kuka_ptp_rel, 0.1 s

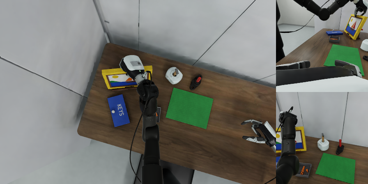R joints -51 -70 80 -8 44 -8 -4, 411 -184 152, -31 93 -20, 95 32 2, 54, tips -57 114 172, -53 189 168, -38 120 98, -57 127 97, -78 130 93. L joints -53 18 26 14 125 -18 -66, 545 474 200, -13 22 -97, 95 30 -6, 25, tips 61 130 171, 57 176 164, 42 123 105, 60 125 99, 80 126 100. Camera 303 350 1218, 14 4 -99, 27 -96 0

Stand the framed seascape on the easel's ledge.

R: GRIP(60.4)
L: PTP_REL {A1 -0.39, A2 0.23, A3 0.02, A4 0.79, A5 -0.14, A6 -0.04, A7 0.12}
L: GRIP(0.0)
